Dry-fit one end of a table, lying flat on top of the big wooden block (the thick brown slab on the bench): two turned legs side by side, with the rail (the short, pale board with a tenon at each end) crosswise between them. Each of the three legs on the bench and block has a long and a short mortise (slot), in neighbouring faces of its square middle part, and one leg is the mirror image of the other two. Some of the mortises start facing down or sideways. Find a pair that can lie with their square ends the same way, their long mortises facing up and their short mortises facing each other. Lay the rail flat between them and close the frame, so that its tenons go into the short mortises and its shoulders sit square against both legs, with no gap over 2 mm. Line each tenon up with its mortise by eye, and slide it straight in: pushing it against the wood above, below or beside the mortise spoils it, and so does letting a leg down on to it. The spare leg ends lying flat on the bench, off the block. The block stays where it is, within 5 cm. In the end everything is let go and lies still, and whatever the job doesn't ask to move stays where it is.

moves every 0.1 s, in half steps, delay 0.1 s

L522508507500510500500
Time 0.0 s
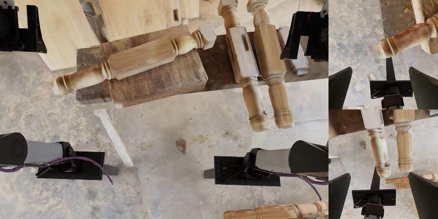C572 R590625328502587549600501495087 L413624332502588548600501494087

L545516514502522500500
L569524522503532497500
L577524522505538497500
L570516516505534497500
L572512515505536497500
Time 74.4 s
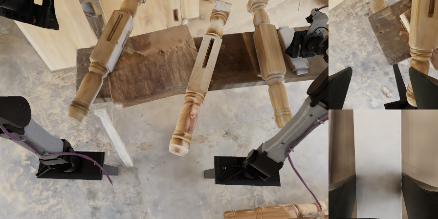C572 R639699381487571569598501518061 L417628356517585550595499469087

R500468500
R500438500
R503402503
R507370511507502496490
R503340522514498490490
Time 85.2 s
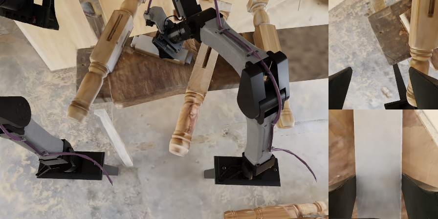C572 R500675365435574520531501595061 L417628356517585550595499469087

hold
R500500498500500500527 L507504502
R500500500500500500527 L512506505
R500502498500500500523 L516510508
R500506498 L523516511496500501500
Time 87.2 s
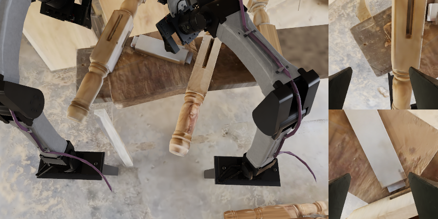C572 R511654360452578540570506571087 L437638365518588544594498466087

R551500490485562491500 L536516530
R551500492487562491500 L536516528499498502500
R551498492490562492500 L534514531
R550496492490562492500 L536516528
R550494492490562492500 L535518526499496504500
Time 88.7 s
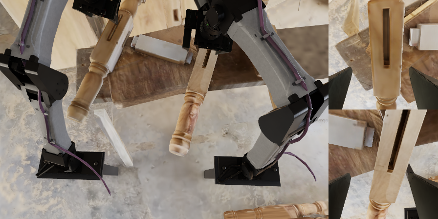C572 R533648348502591542599504488087 L455646376517589542594498465087

R529504516498532492500 L513512509
R529506518498532492500 L513512511497498505500
R526510522498530492500 L513510509
R520514524498522492500 L511510510
R516516525500516492500 L506508507
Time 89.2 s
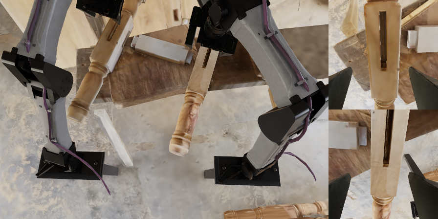C572 R535646346507591540597503475087 L456647376517590541594498465087

R516516523500512492500 L503504505
R516516523500512492500 L503504505
R516516523500510492500 L503506505
R513514518498508492500 L503506505
R509506510499506494500 L501506504
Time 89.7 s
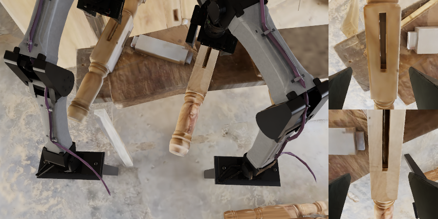C572 R537648348512591539595501470087 L457647377516590541594499466087

R503500505 L500502502
R501498504
hold
hold
hold
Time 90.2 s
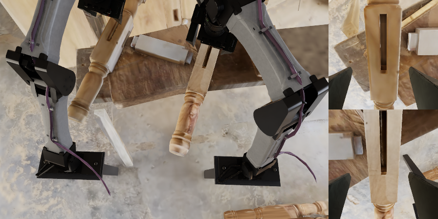C572 R537648350514591539595499468087 L457648377515590541594500466087

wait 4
R508526498 L500524492498498500500
R517552496 L502550483494498501500
R520568489498498500500 L498560474490498502500
R518556479 L496540474
R510520481502494501500 L494500483
R504512483503494503500 L494490485508498498500
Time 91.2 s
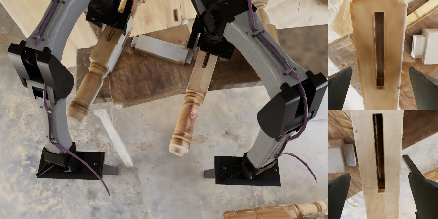C572 R540661351516592537594497466087 L458663377513593534594499467087

R503514487503494503500 L495490489510498498500
R503520485502494501500 L495498487506498499500
R503514485 L495496487
R501508487 L496494491
R498504492503496503500 L497492495506500499500
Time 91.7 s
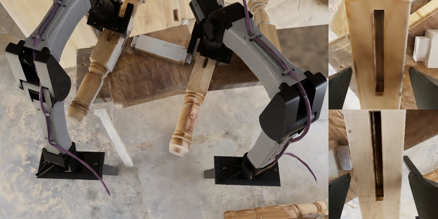C572 R540666350516591537594497467087 L458666376513593535594499467087

R498506492 L497494495
R498508492 L497496495
R500510492 L497496497
R500512492 L497500495
R500510492 L496496493
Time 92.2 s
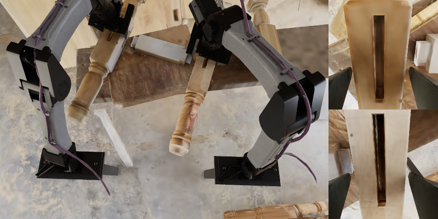C572 R539668351515591539594499467087 L458668377513592537594499467087

R502506489 L496494491
R502504489 L496492491
R502504489 L496492491
R502504489 L496492491
R502504489 L496486493
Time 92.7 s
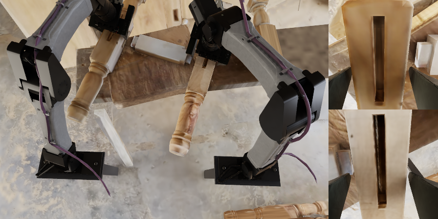C572 R539668352515591539594499467087 L458669377513592536594499467087

R500500490 L497480497
R499494494 L498480499506500499500
R497490497 L498488500
R498490499
R498496499 L498508500
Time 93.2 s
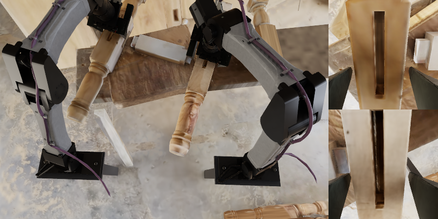C572 R540669350514591539595499468087 L458666376514591538595500467087

L500508500
L500508500
L500506500
L500506500
L500506500
L500506500
L500506500
L500506500
L500504500
L500504500
hold
R500500500500500500495 L500504500500500500495
R500500500500500500495 L500504500500500500495
R500500500500500500492 L500502500498500500492
